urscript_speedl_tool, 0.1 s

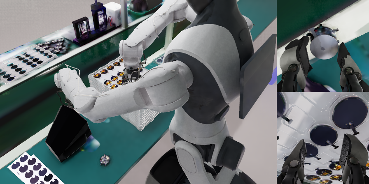R -32 758 794, 0 100 1, -100 0 1, 54. L -354 891 788, -6 98 20, 95 -1 31, 41. Camera 937, 0 71 71, 100 0 0

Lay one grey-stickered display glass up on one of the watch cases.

speedl(in_tool([0.004, -0.002, 0.012, -0.01, 0.03, 0.06]), a=5) # right
rq_move(138) # right
speedl(in_tool([-0.002, -0.004, 0.023, 0.00, 0.00, 0.00]), a=5) # left
rq_move(192) # left
